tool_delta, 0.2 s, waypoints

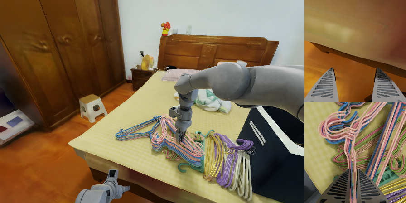R 177 598 541, 0 100 -3, 75 2 66, 17. L -201 849 392, 1 86 50, 100 0 -1, 119. Base. Camera 748, 0 50 86, 100 -1 0

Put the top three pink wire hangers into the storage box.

R500499502500500500501 L500500500 B500500500
